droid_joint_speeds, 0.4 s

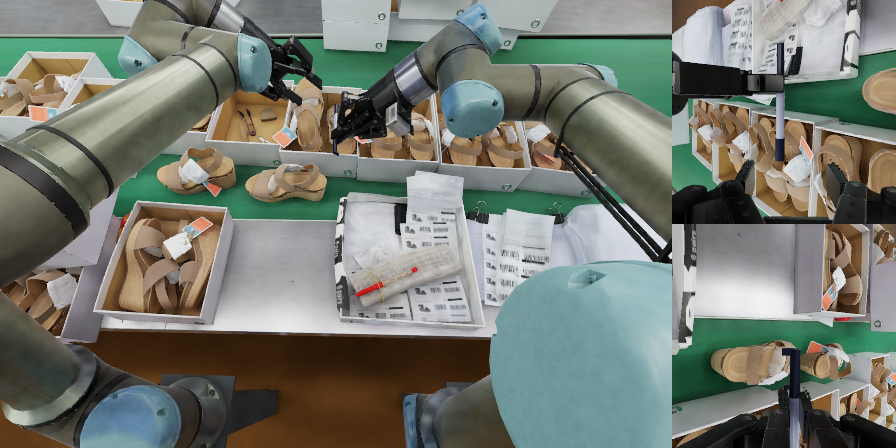R joints 90 -80 100 -110 -46 1, 542 11 250, 0 71 -71, 0 71 71, 11. L joints 74 -71 87 -122 -133 -22, 622 77 291, 0 -71 -71, 0 71 -71, 61. Camera 68 -3 757, 46 2 -89, 3 -100 -1

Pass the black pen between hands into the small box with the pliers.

[0.03, 0.02, -0.02, -0.03, 0.00, 0.04, 1.00, 0.00, 0.00, 0.00, 0.00, 0.00, 0.00, 0.30]
